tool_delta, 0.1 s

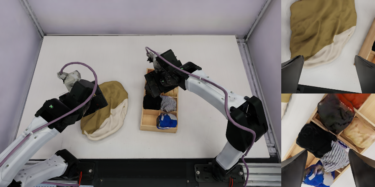R 83 817 489, -31 85 42, 85 6 52, 69. L -188 754 392, -3 69 72, 91 -28 31, 86. Camera 947, 0 87 50, 100 0 0

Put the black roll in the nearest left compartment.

R506493496488503521501 L527465489503491494501
